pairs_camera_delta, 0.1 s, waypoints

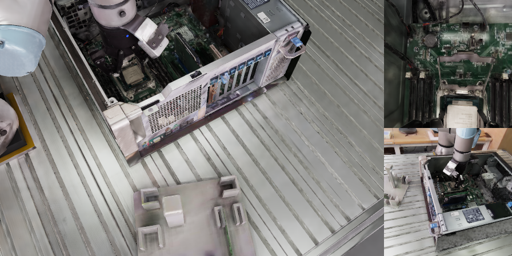R -134 -125 700, 0 45 89, 85 -47 24, 45. Camera 614, 0 -45 -89

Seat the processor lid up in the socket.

position x=+0 y=+2 z=+3 rotation rx=+0.0 ry=+0.0 rz=+0.1 grip=+13
